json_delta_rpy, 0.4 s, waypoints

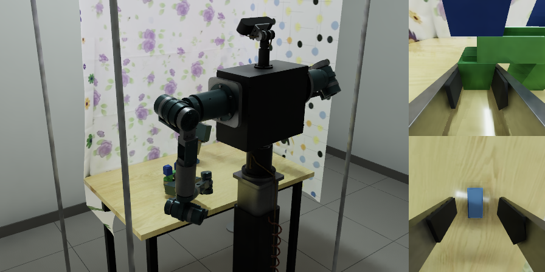R 588 -134 74, -3 27 -96, 99 16 1, 54. L 458 112 18, 98 1 -22, 1 -100 0, 31. Camera -1036 1144 911, 72 -60 -34, -64 -77 0

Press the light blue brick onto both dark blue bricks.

{"right": {"position": {"x": -3.4, "y": 0.5, "z": -52.5}, "rotation": {"roll": -0.5, "pitch": 0.6, "yaw": 0.1}}, "left": {"position": {"x": -2.7, "y": 0.2, "z": -3.7}, "rotation": {"roll": 0.2, "pitch": 0.1, "yaw": -0.1}, "grip": 0.00}}
